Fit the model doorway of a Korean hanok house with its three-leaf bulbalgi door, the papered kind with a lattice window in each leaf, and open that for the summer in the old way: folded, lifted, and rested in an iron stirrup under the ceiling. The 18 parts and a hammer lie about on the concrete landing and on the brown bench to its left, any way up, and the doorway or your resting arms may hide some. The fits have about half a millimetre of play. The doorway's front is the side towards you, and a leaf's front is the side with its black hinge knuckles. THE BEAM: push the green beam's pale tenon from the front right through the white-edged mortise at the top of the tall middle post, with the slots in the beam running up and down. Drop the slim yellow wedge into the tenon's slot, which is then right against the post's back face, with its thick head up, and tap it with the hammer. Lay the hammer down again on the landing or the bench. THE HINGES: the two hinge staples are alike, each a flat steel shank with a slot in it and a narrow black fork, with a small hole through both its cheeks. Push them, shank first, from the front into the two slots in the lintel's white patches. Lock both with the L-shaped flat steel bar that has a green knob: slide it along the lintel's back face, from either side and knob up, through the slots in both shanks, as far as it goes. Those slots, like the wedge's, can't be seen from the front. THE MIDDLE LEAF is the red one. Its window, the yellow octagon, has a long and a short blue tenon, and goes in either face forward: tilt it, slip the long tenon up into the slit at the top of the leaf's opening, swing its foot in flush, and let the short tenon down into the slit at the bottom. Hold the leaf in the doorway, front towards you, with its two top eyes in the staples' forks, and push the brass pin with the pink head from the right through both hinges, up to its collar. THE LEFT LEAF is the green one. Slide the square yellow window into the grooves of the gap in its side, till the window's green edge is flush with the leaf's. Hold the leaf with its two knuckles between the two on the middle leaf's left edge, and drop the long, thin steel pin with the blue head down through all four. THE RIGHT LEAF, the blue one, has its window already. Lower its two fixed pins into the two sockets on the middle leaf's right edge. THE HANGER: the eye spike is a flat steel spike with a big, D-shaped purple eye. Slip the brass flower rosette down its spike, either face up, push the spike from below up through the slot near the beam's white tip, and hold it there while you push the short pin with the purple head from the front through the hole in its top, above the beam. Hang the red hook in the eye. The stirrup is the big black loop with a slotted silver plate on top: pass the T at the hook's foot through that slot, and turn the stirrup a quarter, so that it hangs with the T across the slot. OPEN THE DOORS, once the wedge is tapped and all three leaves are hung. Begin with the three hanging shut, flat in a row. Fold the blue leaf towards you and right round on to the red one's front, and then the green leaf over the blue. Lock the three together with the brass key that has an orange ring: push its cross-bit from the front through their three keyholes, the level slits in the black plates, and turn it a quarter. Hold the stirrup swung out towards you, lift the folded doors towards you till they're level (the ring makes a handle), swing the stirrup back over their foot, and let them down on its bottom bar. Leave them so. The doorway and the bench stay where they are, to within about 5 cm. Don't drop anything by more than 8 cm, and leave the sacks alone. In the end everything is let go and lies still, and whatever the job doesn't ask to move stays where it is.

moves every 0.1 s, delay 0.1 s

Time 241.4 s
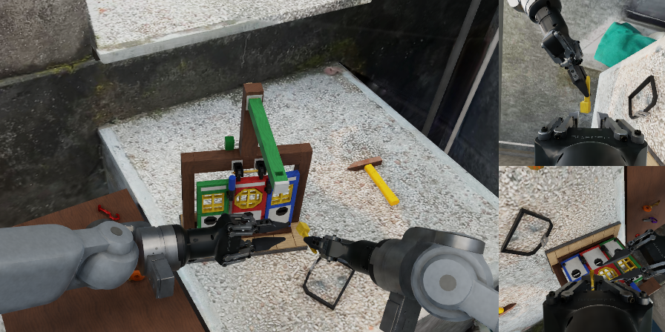C543 R536677398450557565417447482005e639630287 L529678401594511531495598480029e401619323

R507487500485509536495 L502489495501498493500
R506488500484509535495 L503487494501498492500
R506489500484509535495 L503486494502497491500
R505490499485509535495 L503485494502497491500
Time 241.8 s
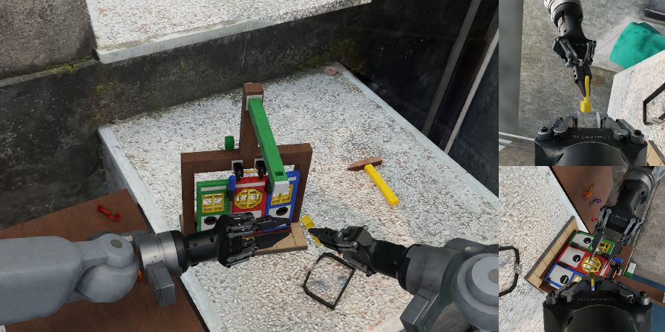C543 R537670397431537562457410505005e642634278 L529673399594500534507598482029e399622322

R506493499484509535495 L504486493502498492500
R504493498484508535495 L503486495502498492500
R504493497484508535495 L502489495502498493500
R503493496484508535495 L502490496501498494500
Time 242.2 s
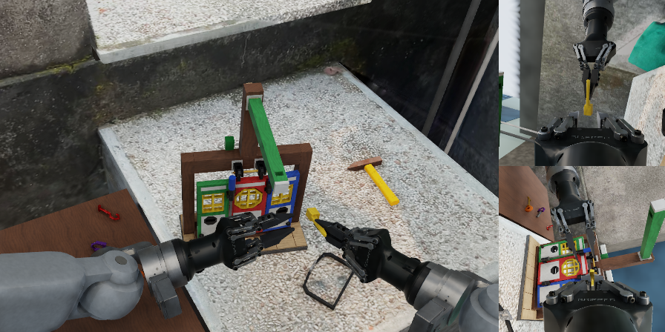C543 R539664397426509567512404527005e642636274 L530667397592488537519597485029e397626322

R500492494484507535495 L502490496501498494500
R498492493484506535495 L502490497501498494500
R497492493485506535495e497496514 L501493497501499496500
R496492493485506534495e495494519 L501494498501499496500e504497503
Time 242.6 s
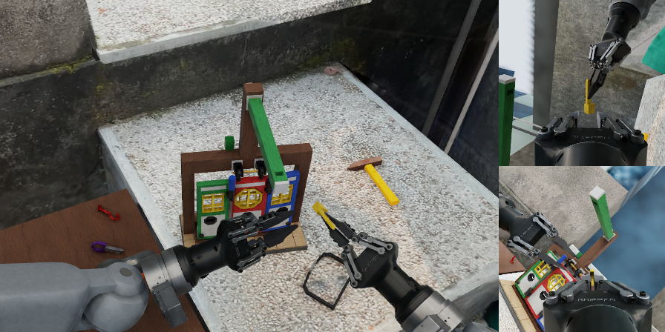C543 R542660397437486576562432539005e642637275 L531663395590480539527595487029e397628322

R495493494488504528495 L501494499501499497500e505495504
R494492494490503523495 L503498498500500499500
R496497496493502515495 L502497499500499499500
R495498495496500509495
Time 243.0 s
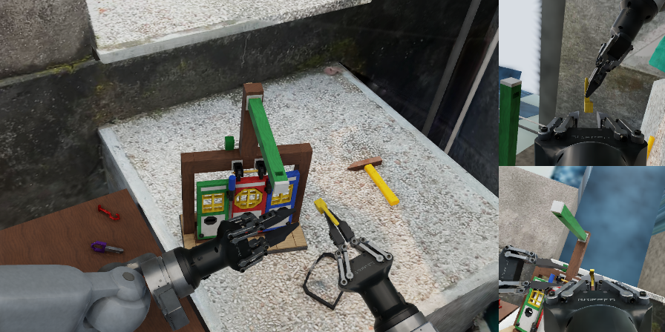C543 R541657395451475583586468541005e641636281 L531661395588476540531594488029e398627322

R497500498498500505495
R497500499e498496506
R497500499e499495504
R498500499
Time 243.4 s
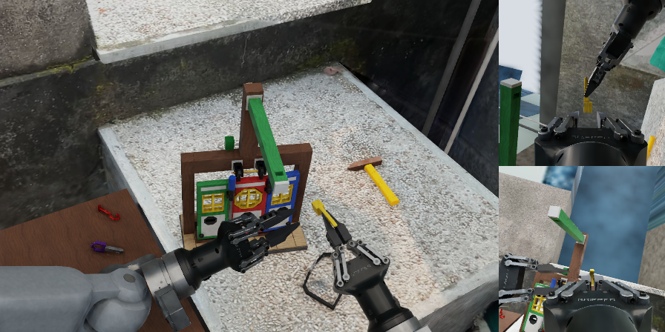C543 R541657395453474584588474541005e640635283 L531661395588476541531594488029e398627322

hold
hold
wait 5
L505499503
L511498506501501499500
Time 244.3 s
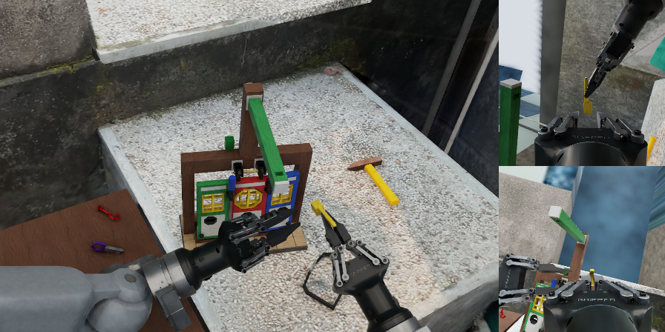C543 R540657394453474584587474541005e640635283 L531661395588476541531594488029e399627323

L514497508
L513497510
L513496510e515493508
L512497509e515492508
